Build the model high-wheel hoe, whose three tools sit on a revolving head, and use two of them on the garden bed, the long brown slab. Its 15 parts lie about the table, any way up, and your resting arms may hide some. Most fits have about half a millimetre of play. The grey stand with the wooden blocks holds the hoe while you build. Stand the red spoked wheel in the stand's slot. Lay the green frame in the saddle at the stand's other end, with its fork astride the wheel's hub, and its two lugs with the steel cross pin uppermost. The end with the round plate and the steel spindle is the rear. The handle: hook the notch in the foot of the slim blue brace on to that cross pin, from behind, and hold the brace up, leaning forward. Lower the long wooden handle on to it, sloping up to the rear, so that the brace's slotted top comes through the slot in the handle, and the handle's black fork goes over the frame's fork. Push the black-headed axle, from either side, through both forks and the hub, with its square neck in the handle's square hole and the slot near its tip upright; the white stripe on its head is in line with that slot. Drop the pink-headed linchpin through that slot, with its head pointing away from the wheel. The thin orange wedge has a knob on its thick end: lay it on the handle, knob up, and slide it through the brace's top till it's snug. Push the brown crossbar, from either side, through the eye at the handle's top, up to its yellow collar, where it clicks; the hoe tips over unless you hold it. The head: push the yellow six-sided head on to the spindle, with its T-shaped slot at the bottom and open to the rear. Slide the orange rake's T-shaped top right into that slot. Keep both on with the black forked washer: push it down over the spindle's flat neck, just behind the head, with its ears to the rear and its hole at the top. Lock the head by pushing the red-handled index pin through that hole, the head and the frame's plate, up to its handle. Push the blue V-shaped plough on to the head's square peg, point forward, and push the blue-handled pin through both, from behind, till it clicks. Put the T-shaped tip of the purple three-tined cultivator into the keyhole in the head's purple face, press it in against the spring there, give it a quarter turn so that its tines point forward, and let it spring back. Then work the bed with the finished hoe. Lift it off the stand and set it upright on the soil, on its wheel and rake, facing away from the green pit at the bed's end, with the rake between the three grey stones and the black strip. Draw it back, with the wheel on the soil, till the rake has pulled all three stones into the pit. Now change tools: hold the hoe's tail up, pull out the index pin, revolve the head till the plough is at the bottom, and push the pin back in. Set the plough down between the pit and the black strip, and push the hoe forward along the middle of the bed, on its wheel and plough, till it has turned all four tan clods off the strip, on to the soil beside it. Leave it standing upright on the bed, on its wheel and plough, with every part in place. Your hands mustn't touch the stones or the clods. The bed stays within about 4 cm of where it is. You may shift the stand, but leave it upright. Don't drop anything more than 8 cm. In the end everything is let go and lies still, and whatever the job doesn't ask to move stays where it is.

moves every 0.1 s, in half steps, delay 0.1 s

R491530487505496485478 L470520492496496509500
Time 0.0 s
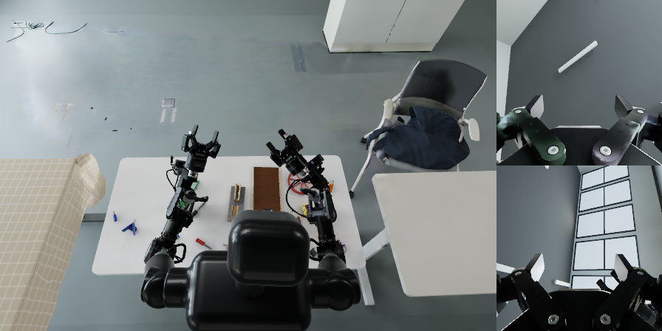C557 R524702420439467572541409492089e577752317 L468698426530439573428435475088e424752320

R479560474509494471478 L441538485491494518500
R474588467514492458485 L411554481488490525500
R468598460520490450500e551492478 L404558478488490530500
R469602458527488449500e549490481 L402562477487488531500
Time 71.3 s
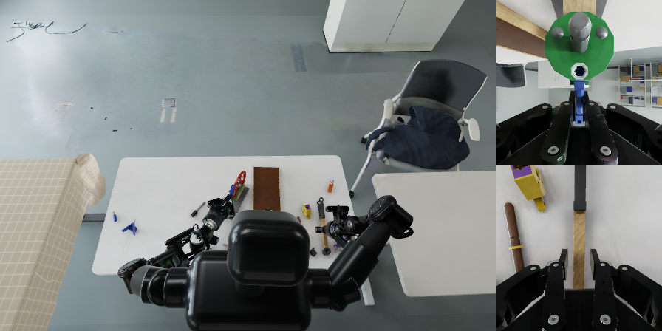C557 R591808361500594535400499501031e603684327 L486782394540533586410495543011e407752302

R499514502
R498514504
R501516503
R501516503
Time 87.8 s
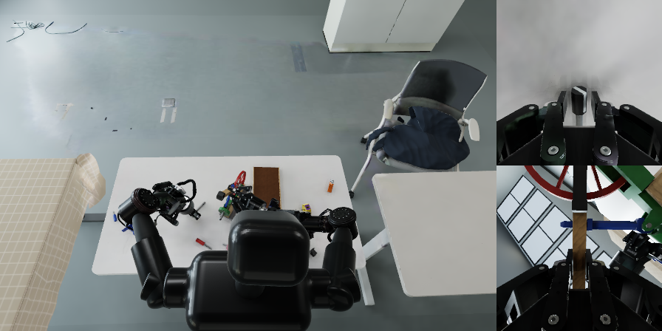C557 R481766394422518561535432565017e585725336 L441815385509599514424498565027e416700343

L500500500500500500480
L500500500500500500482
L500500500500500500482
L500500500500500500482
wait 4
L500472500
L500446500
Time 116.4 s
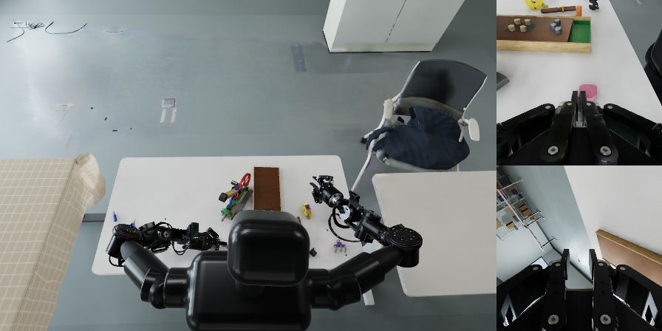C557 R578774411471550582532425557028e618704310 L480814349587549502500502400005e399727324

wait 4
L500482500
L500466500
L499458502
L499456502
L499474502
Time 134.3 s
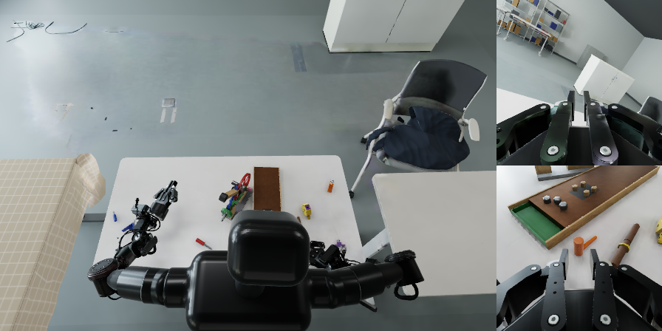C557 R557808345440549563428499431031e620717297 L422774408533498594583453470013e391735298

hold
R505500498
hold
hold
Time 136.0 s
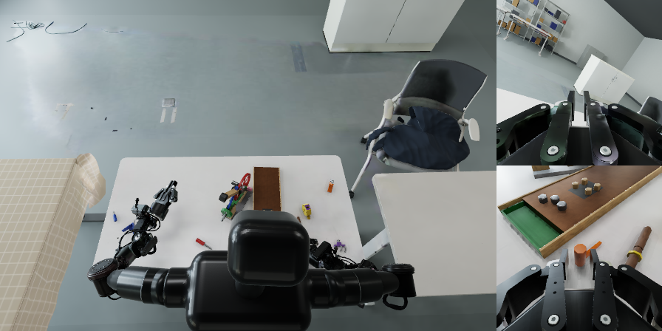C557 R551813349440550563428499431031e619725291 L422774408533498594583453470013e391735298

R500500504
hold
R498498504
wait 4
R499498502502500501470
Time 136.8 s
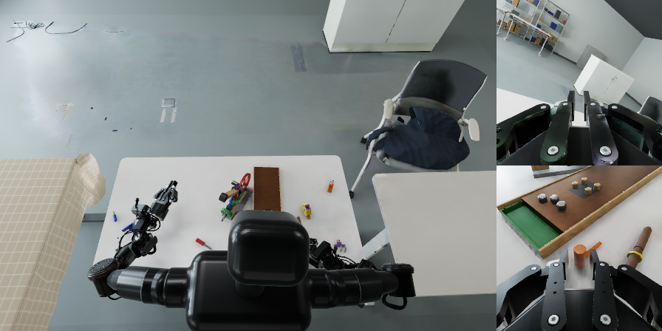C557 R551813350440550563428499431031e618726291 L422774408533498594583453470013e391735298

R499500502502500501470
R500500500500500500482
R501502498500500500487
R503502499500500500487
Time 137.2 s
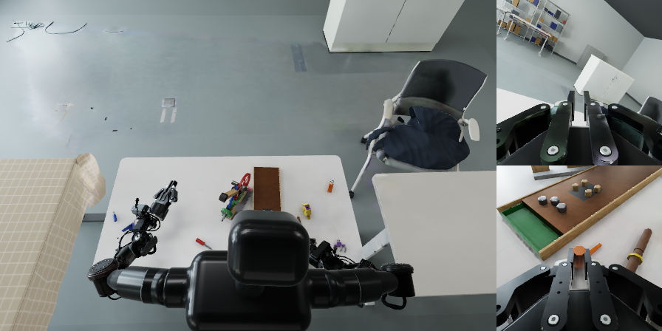C557 R551813350440549563428499431015e618726291 L422774408533498594583453470013e391735298

R503502499500500500487
hold
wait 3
R501474498
R501448498
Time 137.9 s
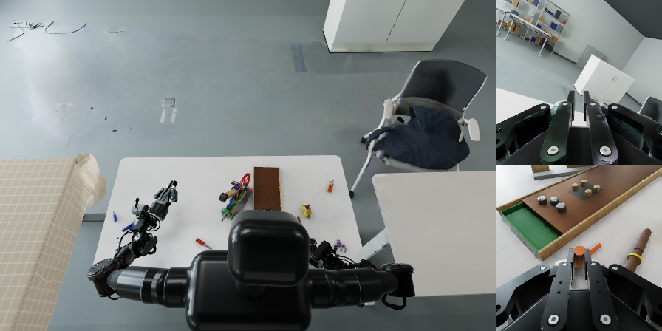C557 R551812350440549563428499431015e619725291 L422774408533498594583453470013e391735298

R481426515495504502490
R461418530487508505490
R442412541483508507490
R435414546483510507490
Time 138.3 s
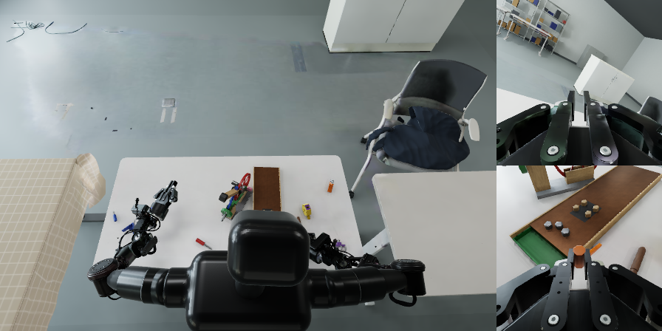C557 R546799353442553561425492435015e621716292 L422774408533498594583453470013e391735298

R429416550483510507490
R429418550480510508490
R424418552480510508490
R423422554481510507490
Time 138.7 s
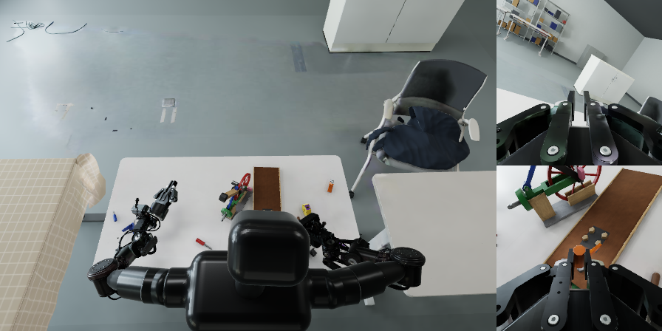C557 R533784362445561557419478445015e620715301 L422774408533498594583453470013e391735298

R420424555480512508490
R419428557480512508490
R418434558480512508490
R418438560480514508490
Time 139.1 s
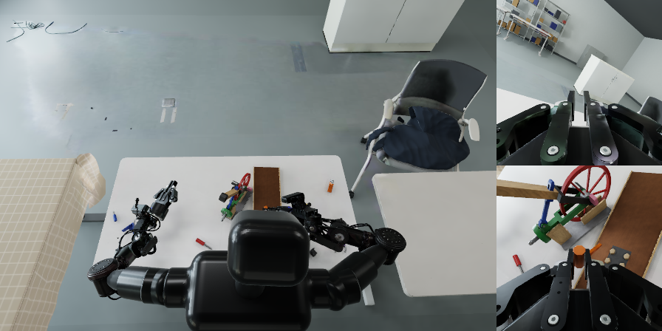C557 R517771372446568550416463460015e610717318 L422774408533498594583453470013e391735298

R418444565479514507490e416392604
R420448568478514505490
R419456567477516507490
R418464565477516507490
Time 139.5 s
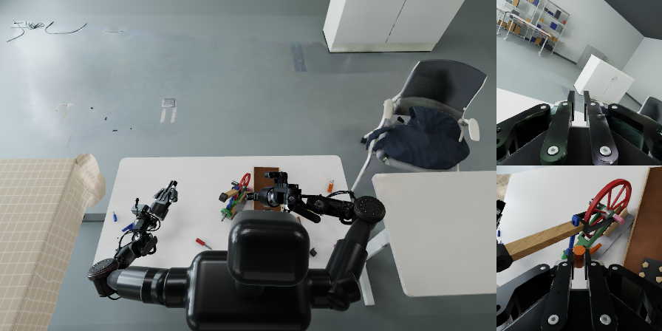C557 R499761384447574541415451478015e593702337 L422774408533498594583453470013e391735298

R433480552480512504490e412460535
R446492538485510504490e427472522
R469512514493506501490
R484526492
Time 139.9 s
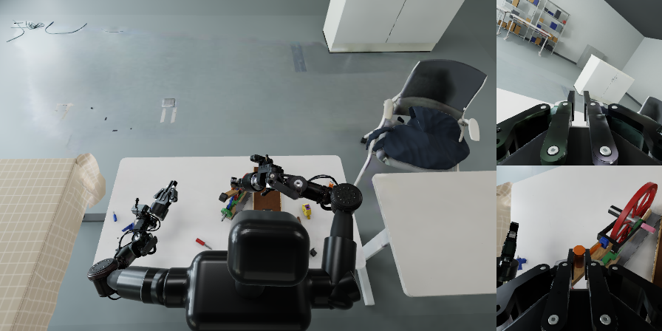C557 R486758393447577535416446493015e577695344 L422774408533498594583453470013e391735298

R494520488
R499510493e497488501
Re498486499
hold
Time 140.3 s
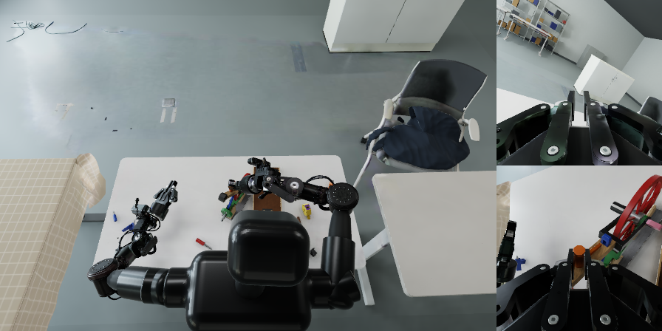C557 R484761392447577535416446493015e575695344 L422774408533498594583453470013e391735298

hold
hold
R504500500
R504500502
hold
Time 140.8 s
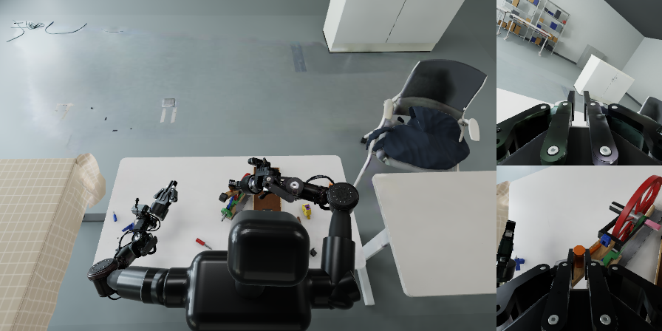C557 R485761392447577535416446493015e575694344 L422774408533498594583453470013e391735298

Re496482500
R498500504495508491490e468468502
R497502507490516480490
R491502509489520477490
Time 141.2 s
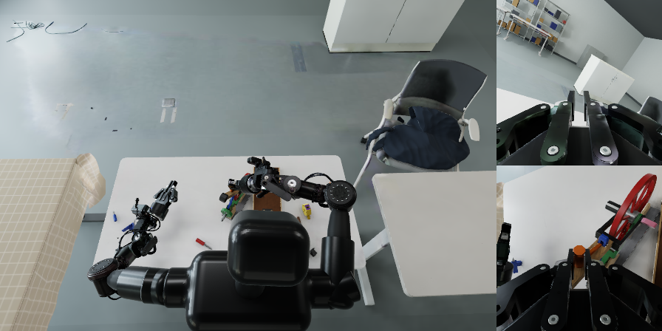C557 R485762392453581535414450499015e571690344 L422774408533498594583453470013e391735298

R490502511491522478490
R498504508496510485490
R504504506501500494490
R502504505e484480492
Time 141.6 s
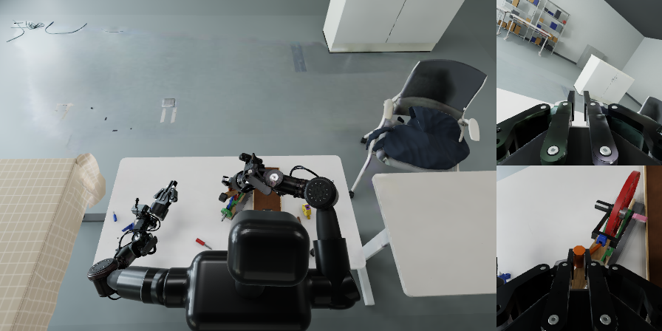C557 R484763394466588534409460511015e557681343 L422774408533498594583453470013e391735298

R498504504e478476490
R500502504
R500502504
R500504504
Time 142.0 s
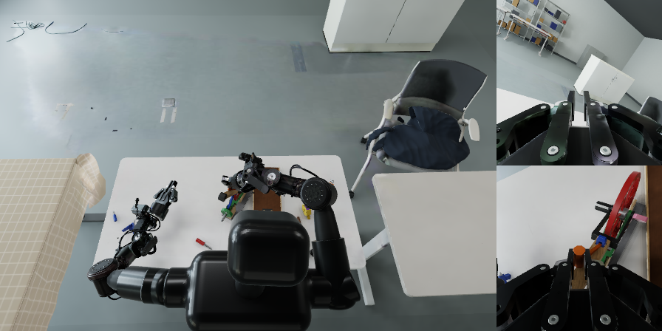C557 R483763395466588534409460511015e554678342 L422774408533498594583453470013e391735298

R498504504e481488493
R504502500505490509490e510480494
R512502494512480517490
R513504495506490510490
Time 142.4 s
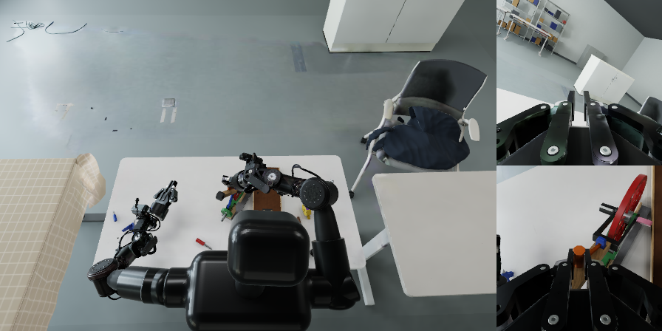C557 R483763395460585535411455505015e555677341 L422774408533498594583453470013e391735298

R512506494503492508490
R511502496507486512490
R516504494506486514490
R511508496503494508490
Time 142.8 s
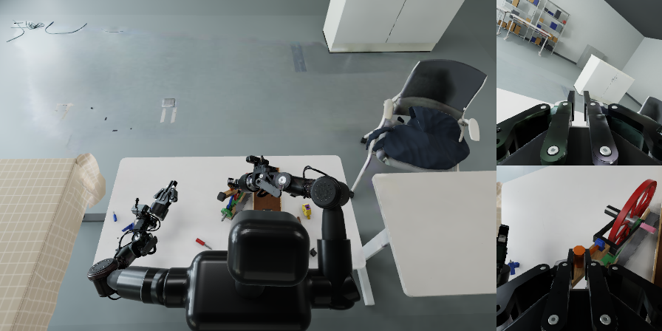C557 R485763394449579535415448494015e562676341 L422774408533498594583453470013e391735298

R508510502
R502504501
R502502501e507510503
Re507508503
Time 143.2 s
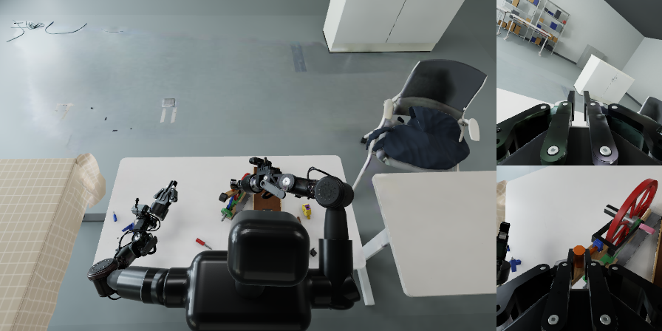C557 R486764394447578535416447492015e565677342 L422774408533498594583453470013e391735298

hold
hold
hold
R504506506
R506512510
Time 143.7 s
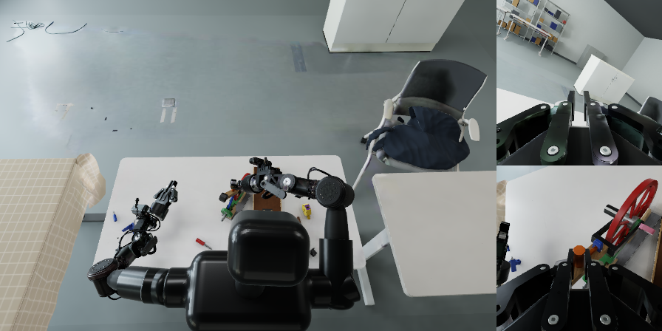C557 R486764394447578535416446492015e565678342 L422774408533498594583453470013e391735298

R506514510
R502510505
R503508504
R504510506
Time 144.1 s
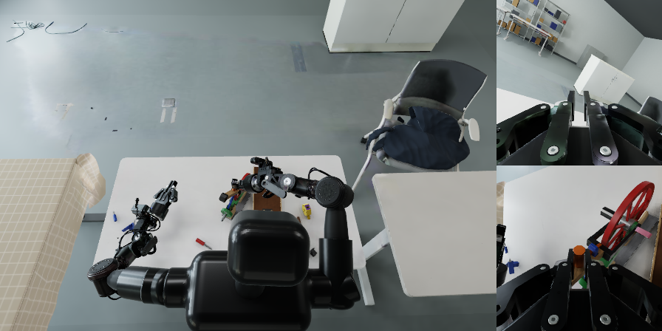C557 R487766396447577535416446493015e566680343 L422774408533498594583453470013e391735298

R505514507
R505514507
R505510504e507516503
R507510503e507512503
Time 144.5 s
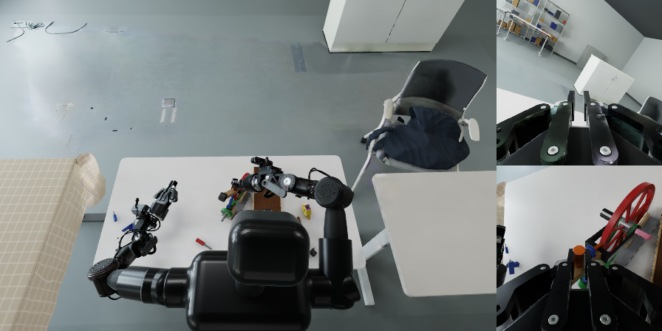C557 R487767397446577535417445492015e566682343 L422774408533498594583453470013e391735298

R508508502
R509508500
R509510500
R508510502
R508508502
R509508500
R509510500
R510510503
R510508503
R509508500
R509510500
R506506501
R502502501500500500490
hold
hold
R503502499
R503502499
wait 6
R502502501501500498514
R502502501501500498509
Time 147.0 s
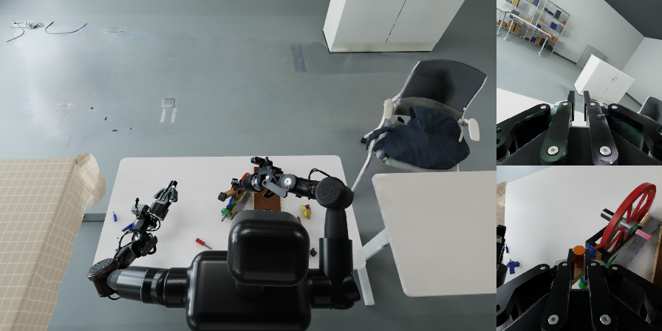C557 R487767397446577535417445492015e567683343 L422774408533498594583453470013e391735298

R502502501500500500506
R496498500
R496496500
R496494500
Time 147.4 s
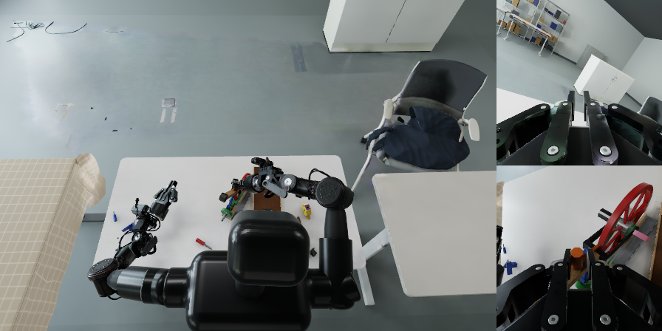C557 R488768397447577535416446492023e567682343 L422774408533498594583453470013e391735298

R496494500
R494496499
R494496499
R496496500
R496496500
R496496500
R496496500
R496496500
R496496500
R498498499
R498498499
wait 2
R511474492500500500507
R520450485500500500507
R550442484501498498505
R573446478499496497500
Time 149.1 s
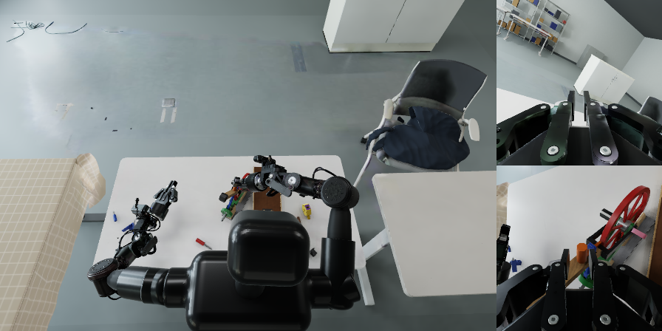C557 R491761395446577534417445491028e571678341 L422774408533498594583453470013e391735298

R597466478499494497500
R607484476499492497500e593492459
R613494473500494500500e597504451
R610498471501496503500
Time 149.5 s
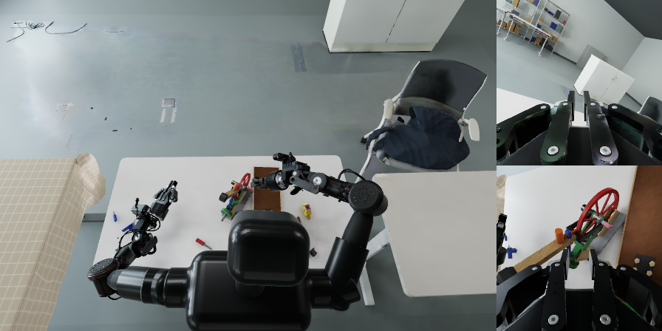C557 R511755390446578532416447487029e588673332 L422774408533498594583453470013e391735298

R611506467503498504500
R610508465505498504500
R608516461507502503500
R607520463510506503500
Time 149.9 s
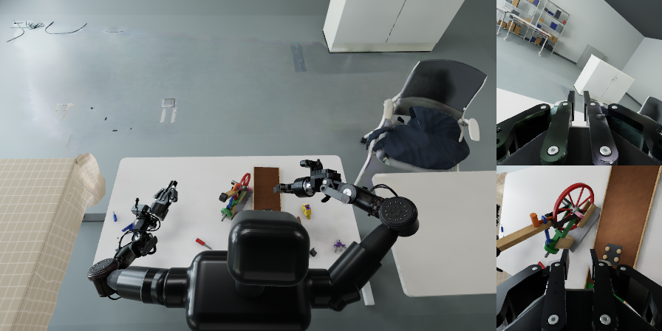C557 R534755383443575533418446482029e606675319 L422774408533498594583453470013e391735298

R602528458514508502500
R601536458517512502500
R591552449519516498500
R583560447522520495500
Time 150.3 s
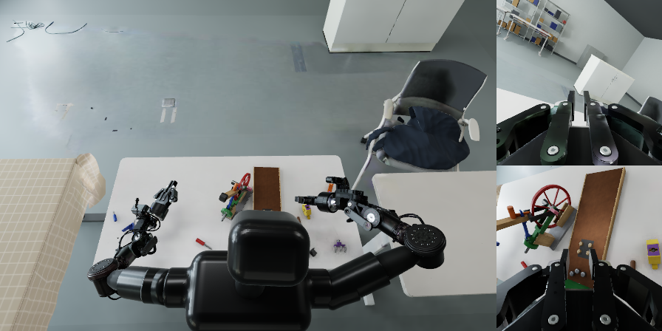C557 R556761376446570547417448480029e618680302 L422774408533498594583453470013e391735298

R566576441523522489500
R555588442524522483500
R535600437523518476500
R520610436523516471500
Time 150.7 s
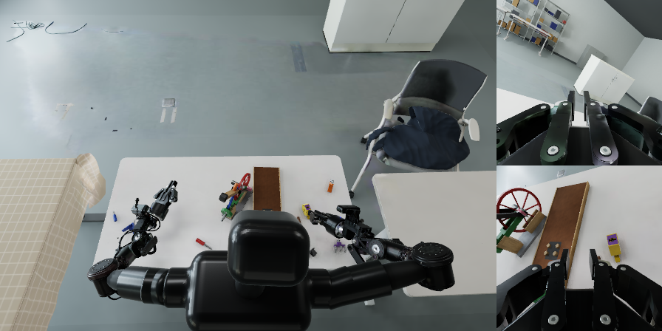C557 R570775368462562569409463483029e621686294 L422774408533498594583453470013e391735298

R500618436519512469500e496630563
R488626432518510467500e503678499
R488614443519510469500e505690420
R486606447518510473500e494688352
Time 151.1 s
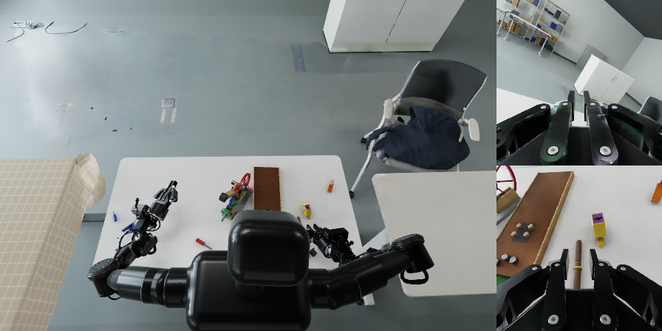C557 R569794360475558578403484481029e620704302 L422774408533498594583453470013e391735298

R497588456514512476500e482656340
R513576464511514477500e470624355
R527554471504516482500e476572402
R522528477496512494500
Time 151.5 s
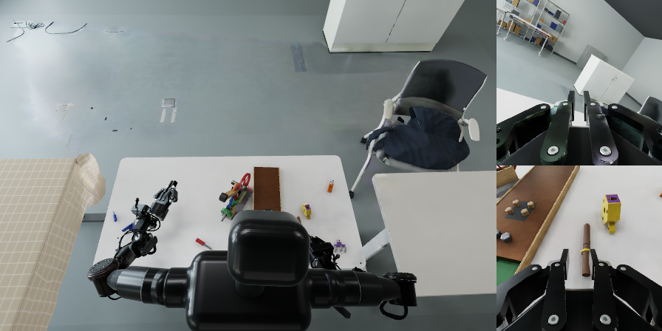C557 R565807355484552584402498482029e618727285 L422774408533498594583453470013e391735298

R504502495
hold
hold
Re494506471
Re488512443
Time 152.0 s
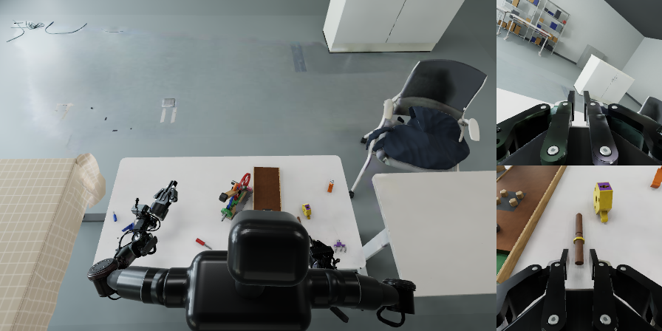C557 R567808354487553584401500485029e617730280 L422774408533498594583453470013e391735298

R500504496
R502504496
hold
hold
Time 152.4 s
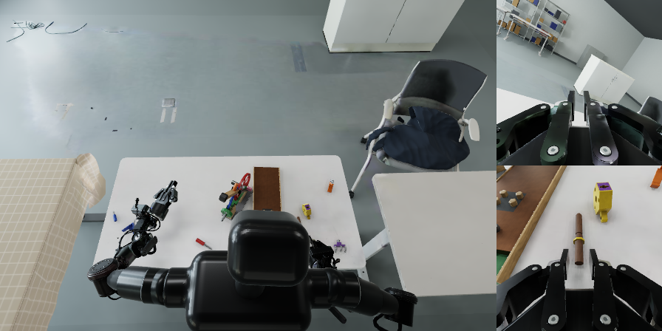C557 R567809354487553584401499485029e615732274 L422774408533498594583453470013e391735298

hold
R497510510
R498518519
R497514525
R498506514
R498506513e490512489
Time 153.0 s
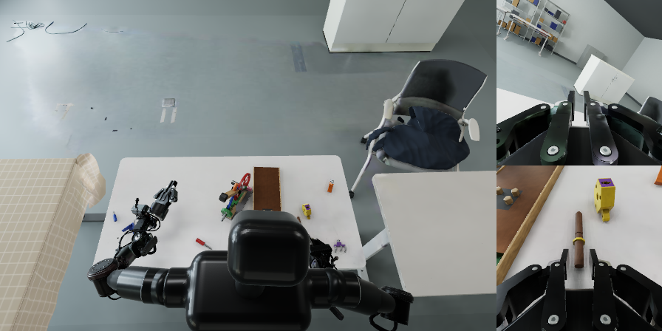C557 R567811357487554583401499485029e614734275 L422774408533498594583453470013e391735298

R498508513e488514488
R501510512
R499510511
R498508513
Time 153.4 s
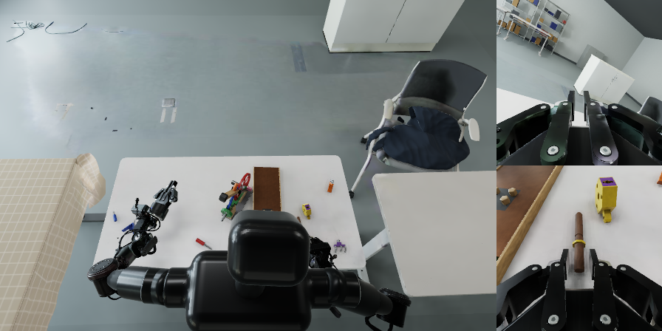C557 R566813359487554583401499485029e612737274 L422774408533498594583453470013e391735298

R498506514
R497504510
R499500506
hold
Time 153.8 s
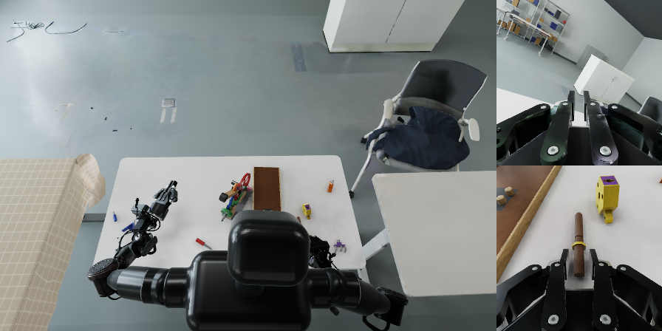C557 R566815361487554583401499485029e611738275 L422774408533498594583453470013e391735298

hold
hold
R499498502502498501472
R500500500502498501472
R503500499500500500484
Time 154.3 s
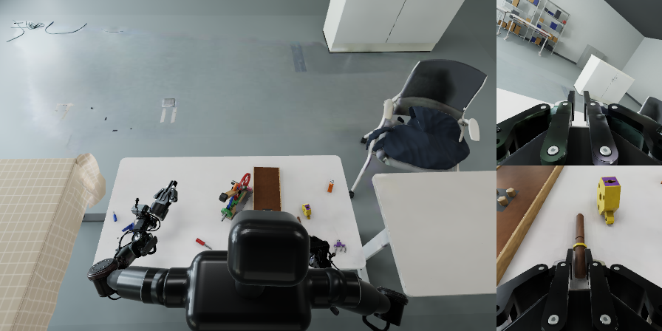C557 R566814361486553584401499484015e611738275 L422774408533498594583453470013e391735298

R501500498500500500489
R500500500500500500489
R500500500500500500489
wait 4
R500474500 L510500494486508491524
R500448500 L522500486472514484524
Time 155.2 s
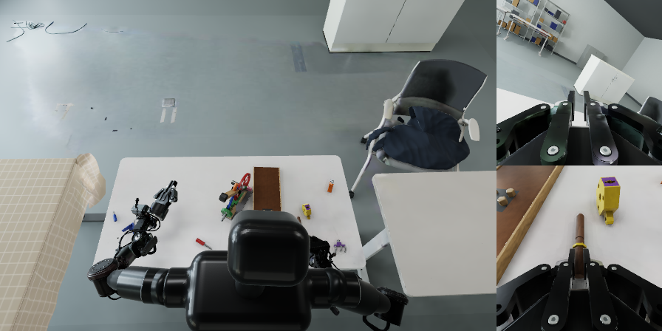C557 R566814361486553584401499484013e612737275 L423775408534500594582451470018e390734298

R476432499494490508490 L542488469461522479515
R449426500489480517490 L562484454453528473500
R429420505490472522490e526452515 L577472442455532469500
R420422506488468525490e521458521 L584464436456532467500
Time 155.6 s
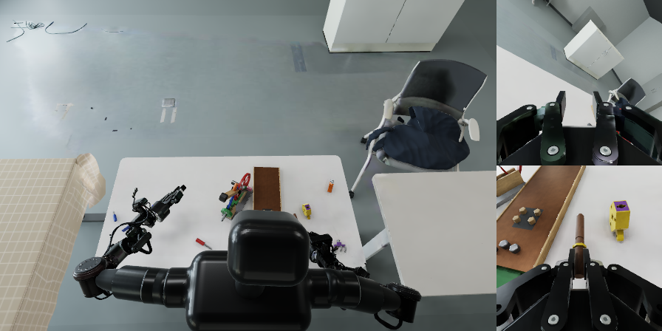C557 R558800360473557578404489475013e618728277 L434774400552520583565428476037e385724296

R420422508488470525490 L585460434458528462500
R422422509489470523490 L585458434461524457500
R419420507488468525490 L577466437458518453500
R420420508488468525490 L567472444456512452500
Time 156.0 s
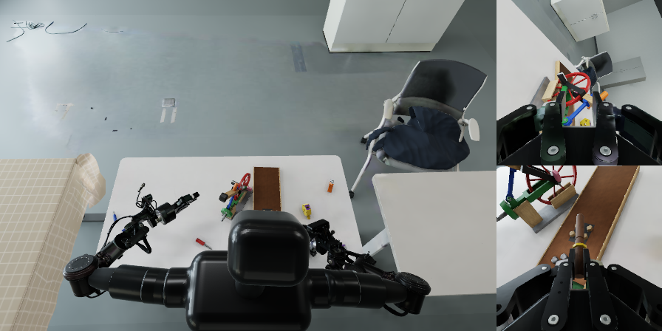C557 R541785360446557562416467457013e621721283 L453767385574523563535407493037e382717296

R420420510489468523490 L558488448456504452500
R422422509489468523490 L552500452455498451500
R420422510490468526490 L548510456452494452500
R421422511488470525490 L544514464452490452500
